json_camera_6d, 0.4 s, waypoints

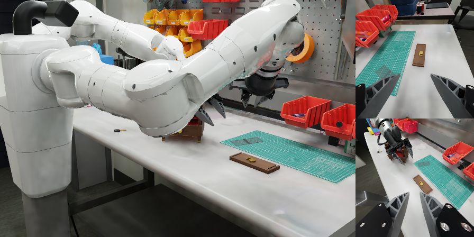R 196 -33 1015, -6 54 84, 100 -3 9, 23. L 129 5 1271, 57 80 -19, -64 28 -71, 69. Camera 471, 0 -96 -28
{"right": {"position": [0.196, -0.033, 1.015], "rotation": [-0.067, -0.844, 0.531, 0.996, -0.025, 0.085], "gripper": 0.023}, "left": {"position": [0.129, 0.005, 1.271], "rotation": [0.517, -0.529, -0.673, -0.640, 0.284, -0.714], "gripper": 0.069}}

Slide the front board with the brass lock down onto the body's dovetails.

{"right": {"position": [0.196, -0.033, 1.015], "rotation": [-0.067, -0.844, 0.531, 0.996, -0.025, 0.085], "gripper": 0.023}, "left": {"position": [0.188, 0.092, 1.234], "rotation": [0.466, -0.523, -0.713, -0.703, 0.271, -0.658], "gripper": 0.070}}
